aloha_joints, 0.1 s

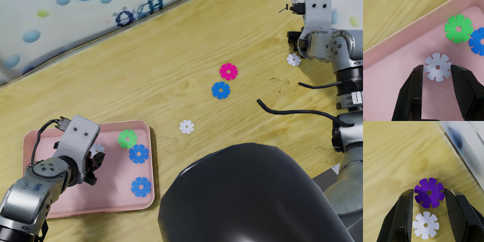R joints -42 -40 -15 27 49 66 -19, 338 -348 32, 50 -25 -83, -46 -89 -1, 30. L joints -48 78 -44 -18 -65 52 -13, 270 158 52, 32 -37 -87, -75 -66 0, 30. Camera 87 48 713, 25 -11 -96, -39 -92 0
[-0.841, 1.358, -0.760, -0.322, -1.127, 0.909, -0.233, 0.36, -0.740, -0.705, -0.270, 0.473, 0.849, 1.158, -0.324, 0.36]

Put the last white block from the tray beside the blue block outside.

[-0.873, 1.297, -0.753, -0.365, -1.201, 0.991, -0.126, 0.33, -0.740, -0.705, -0.270, 0.474, 0.849, 1.156, -0.324, 0.33]
